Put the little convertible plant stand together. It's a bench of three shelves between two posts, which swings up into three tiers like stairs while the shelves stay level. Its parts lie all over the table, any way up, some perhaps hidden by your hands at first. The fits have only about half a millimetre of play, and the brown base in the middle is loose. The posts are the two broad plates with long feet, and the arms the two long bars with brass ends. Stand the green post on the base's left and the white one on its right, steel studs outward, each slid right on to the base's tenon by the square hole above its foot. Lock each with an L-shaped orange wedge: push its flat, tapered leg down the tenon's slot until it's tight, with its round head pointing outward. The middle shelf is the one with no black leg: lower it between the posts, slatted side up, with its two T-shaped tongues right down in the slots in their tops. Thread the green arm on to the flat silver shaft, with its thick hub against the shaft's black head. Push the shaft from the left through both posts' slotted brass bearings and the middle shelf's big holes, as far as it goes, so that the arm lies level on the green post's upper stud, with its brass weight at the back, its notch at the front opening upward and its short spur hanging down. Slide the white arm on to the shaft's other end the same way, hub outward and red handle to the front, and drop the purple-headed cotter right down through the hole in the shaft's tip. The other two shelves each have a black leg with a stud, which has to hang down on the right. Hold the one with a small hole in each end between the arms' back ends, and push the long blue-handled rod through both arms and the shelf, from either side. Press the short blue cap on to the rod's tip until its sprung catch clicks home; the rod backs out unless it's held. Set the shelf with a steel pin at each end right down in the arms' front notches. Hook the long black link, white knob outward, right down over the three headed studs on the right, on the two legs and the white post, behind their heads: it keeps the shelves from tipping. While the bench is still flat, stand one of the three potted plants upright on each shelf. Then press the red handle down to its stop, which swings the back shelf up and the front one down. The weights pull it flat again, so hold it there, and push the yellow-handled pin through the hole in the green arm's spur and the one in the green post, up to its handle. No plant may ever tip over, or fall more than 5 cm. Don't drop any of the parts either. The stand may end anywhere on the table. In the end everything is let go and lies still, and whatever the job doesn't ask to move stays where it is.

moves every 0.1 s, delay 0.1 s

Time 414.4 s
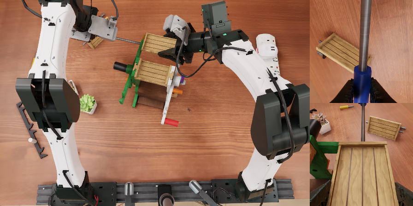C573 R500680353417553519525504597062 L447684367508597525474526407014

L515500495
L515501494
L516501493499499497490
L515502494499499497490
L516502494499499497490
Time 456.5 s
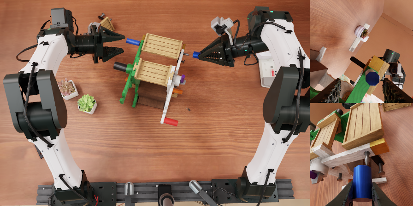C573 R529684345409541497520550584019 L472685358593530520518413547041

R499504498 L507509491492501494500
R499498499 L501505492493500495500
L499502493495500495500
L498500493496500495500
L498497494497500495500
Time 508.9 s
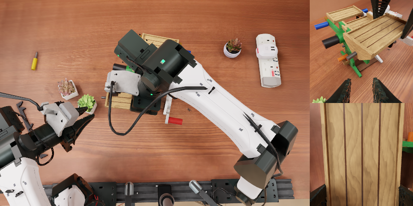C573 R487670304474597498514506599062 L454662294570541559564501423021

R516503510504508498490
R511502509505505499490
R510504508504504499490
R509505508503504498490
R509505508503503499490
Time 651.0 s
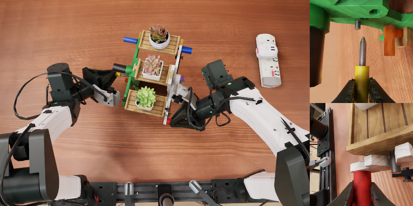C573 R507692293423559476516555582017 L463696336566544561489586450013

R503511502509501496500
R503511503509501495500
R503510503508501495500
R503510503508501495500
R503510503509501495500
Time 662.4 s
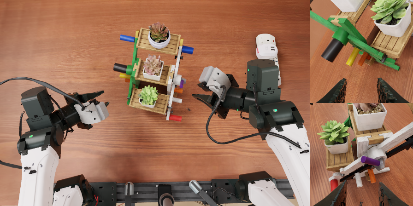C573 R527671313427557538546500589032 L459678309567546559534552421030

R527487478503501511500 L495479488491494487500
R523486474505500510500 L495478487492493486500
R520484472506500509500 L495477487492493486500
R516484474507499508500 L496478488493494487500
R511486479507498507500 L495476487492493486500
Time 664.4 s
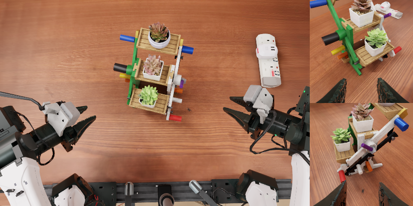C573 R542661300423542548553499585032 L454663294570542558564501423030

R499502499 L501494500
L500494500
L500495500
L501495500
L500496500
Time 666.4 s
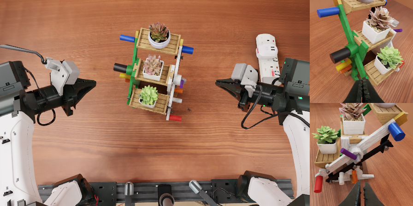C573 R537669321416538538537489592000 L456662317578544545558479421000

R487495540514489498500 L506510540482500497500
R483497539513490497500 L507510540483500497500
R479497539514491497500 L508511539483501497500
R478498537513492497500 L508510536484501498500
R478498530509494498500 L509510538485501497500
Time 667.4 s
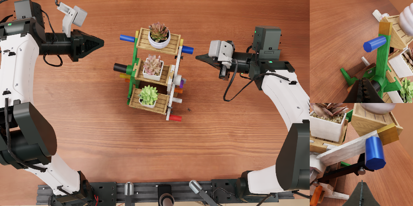C573 R526673340411534529520473594000 L460665349584548525550447432000

R501482508507501499500 L517509517490501497500
R501483508506501499500 L517509510492501498500
R501482509507501499500 L518508506493501498500
R501482509507501499500 L518507503494501499500
R501483508506501499500 L517507504495501499500
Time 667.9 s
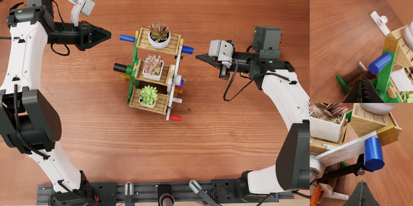C573 R526673340411534529520473594000 L465665353585547522549442435000

R501483508506501499500 L515508504495501499500
R501483508506501499500 L513509503496501500500
R501487506505501499500 L507509503496500500500
R501491503503501499500 L502509503497499500500
R501494502 L501509503
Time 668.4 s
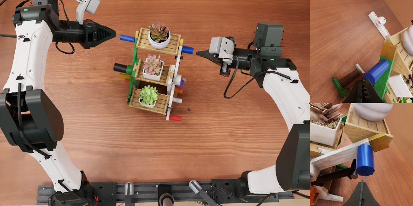C573 R526670341411534530520469593000 L467665353586547521548440436000

R500496501 L502509502
L503509501
L504509501
L504509501
L504509501
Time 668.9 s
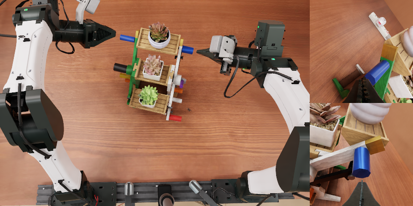C573 R526668342411534532521468592000 L467665354586547522549440436000

L502509501
L501508500
L501506499
L502503499
L501503499
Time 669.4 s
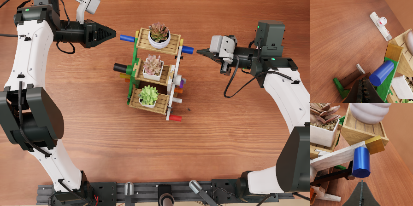C573 R526669342411534532521468592000 L467667354586547521549439437000

L501503498
L501503498
L501503498
L501503499
L500502499
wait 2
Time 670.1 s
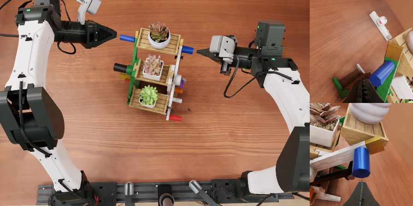C573 R526668342411534532521468592000 L467667354586547520549439438000

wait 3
R499500500 L501499500
R497500500 L503498500
R496499500 L504497499
R496500500 L506497498
R496501500 L506496497
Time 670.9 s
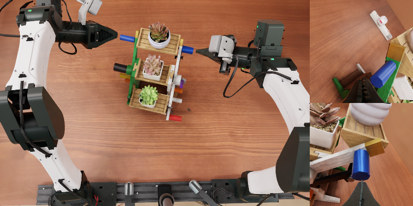C573 R525668342411533531520468592000 L468668354586547520549439438000

R496501500 L505494497501500500500
R496502499 L505492497
R496502499500500500500 L505490497
R496502499 L505489496
R496504498 L505487495503501500500
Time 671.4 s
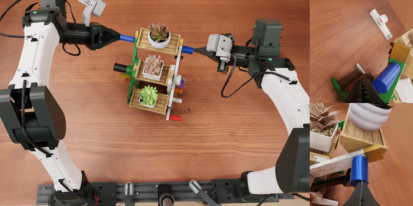C573 R524667343411532532520465592000 L470670354586548519548438438000

R498506498 L504485496503500500500
R498507498 L502484496504500500500
R498507497 L501484496504500500500
R498507497 L501484497504500500500
R498507497 L501484497504500500500
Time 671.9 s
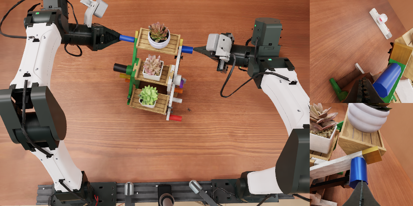C573 R523666343411532532521465592000 L471671354586548519548437438000

R498507497 L501484497504500500500
R498506498 L501486498503500500500
R498504498 L501492499
R499502499 L501494499
R499502499 L501494499
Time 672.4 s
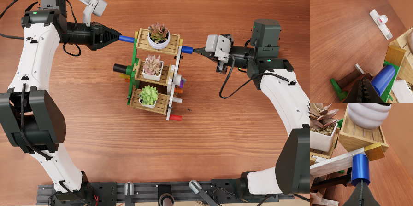C573 R523668342411533532521466592000 L471668353585548520549440437000

R499501499 L502494499
R499501499 L501495499
L501495499
L501495499
L501495499
L501496500
L501496500
L501497500
L501497501
L501497501
L501497501
L501497501
L501497501
L501497501
L501497501
L501498500
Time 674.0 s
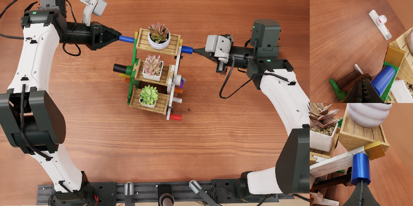C573 R523668342411533532521467592000 L471667353585548520549440437000

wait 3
L502499500
L503500500
L503500499
L503500499
L503501498
L503501498
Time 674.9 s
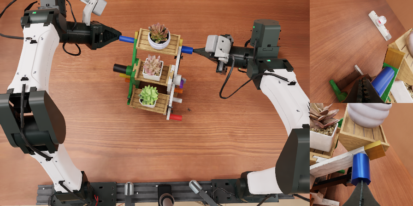C573 R523668342411533532521467592000 L471667353586547521549440437000

L503501498
L503502498
L503502497
L502502497
L502503497
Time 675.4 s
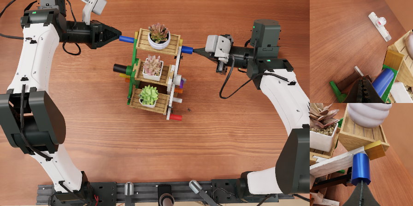C573 R523668342411533532521467592000 L471666354586547521549440436000

L502503497
L502503497
L502503498
L502503498
L502503498
R502496499501500501540 L498502500499500500540
R504491498503500501540 L495500502500499500540
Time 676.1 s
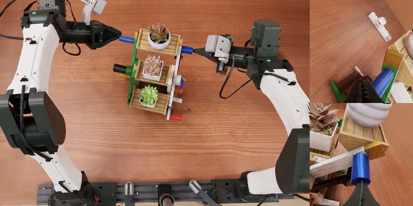C573 R523668342411533532521467592030 L470667354584549523551442437027

R512491494502500501540 L488497502500499499540
R523491493502502500521 L481495501501500497522
R534492487501505499509 L473489492505500498512
R540490482502507499500 L469482485510500499500
R541490476502508500500 L469480479514500502500
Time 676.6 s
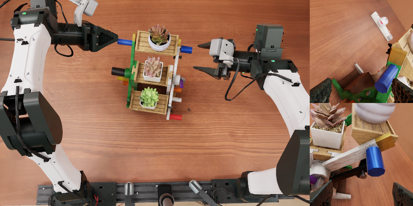C573 R528669336410534528521476595060 L466663350587545522548440436059

R529492485504506500500 L472494486510499505500
R523492480501508499500 L472508485508496507500
R521492471496511499500 L477519479506495508500
R523491468495513499500 L478519475505494509500
R522490468494514499500 L478513472507494510500
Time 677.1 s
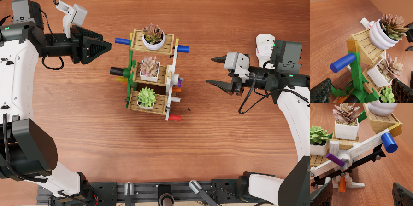C573 R535666322412534533529482594060 L463654336587540530547452426059

R520495467491515500500 L478514470508493510500
R519498467490516500500 L478517470508493510500
R518498468490516499500 L477520469507493510500
R517498468490516499500 L477523470508492511500
R517499470490516499500 L477524471508492511500
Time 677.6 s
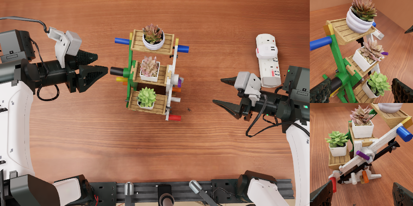C573 R538664307416537539540496591060 L462652320584538539551466421059

R515500477493514499500 L477526470508492511500
R513501485495511498500 L477528471508492512500
R512503489496510498500 L477531471507493512500
R511503495498508497500 L480527484503494510500
R510501499500506496500 L481526487503494510500
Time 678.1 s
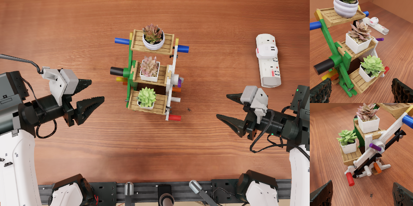C573 R540663299419539543548504587060 L459655304579537549557483420059

R509500502501505496500 L481527487502494510500
R509498504502505496500 L482527485502494510500
R508496505503505496500 L482524489503494509500
R508496505503505496500 L483523493501495508500
R509496505503505496500 L484522495500495507500
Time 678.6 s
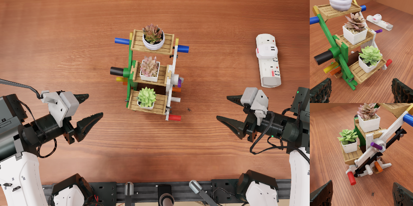C573 R540663298419539543549505587060 L458658296576536555560494421059

R509497505503505496500 L485520497499495507500
R509497505503505496500 L485520497498495507500
R509497505503505496500 L485520497497495506500
R509497505503505496500 L486517501497496506500
R507497504502504497500 L487513505497497506500
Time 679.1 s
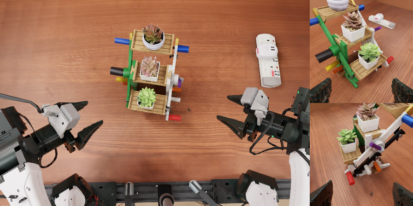C573 R540663299420540545550503587060 L458658293574534558561502421059

R506497503501503498500 L487512506495497505500
R504497502 L487513506494496505500
R502497502 L486513506494496505500
R501498501 L486513506494496505500
L486513507494496505500
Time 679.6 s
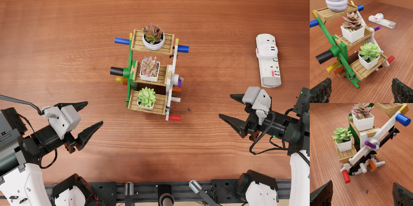C573 R542662299422541547552502585060 L458658293574534558560504420059

L486513507493496504500
L487512506494496504500
L490509504496496505500
L493505502498497505500
L496502501499498503500
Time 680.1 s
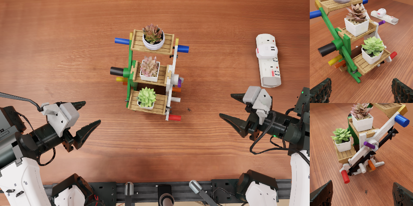C573 R542662299422541547552501585060 L455661294572539558563501422059

L497500501
L499499501
hold
hold
hold
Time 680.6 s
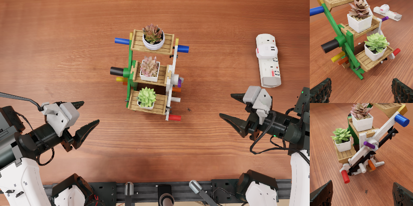C573 R542662299422541547552502585060 L454662294570540559563502423059

hold
hold
hold
hold
hold
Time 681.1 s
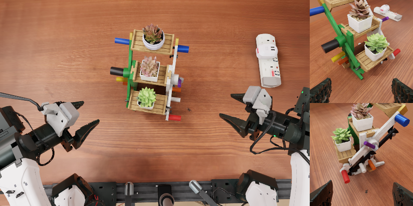C573 R542662299422541547552502585060 L454662294570540559564502423059

hold
hold
hold
hold
hold
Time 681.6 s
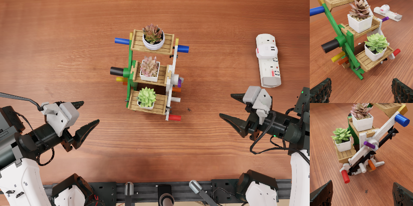C573 R542662299422541547552502585060 L454662294570540559564502423059

hold
hold
hold
hold
hold
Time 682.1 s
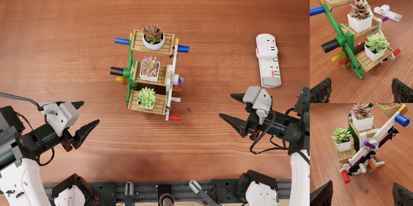C573 R542662299422541547552502585060 L454662294570540559564502423059

done
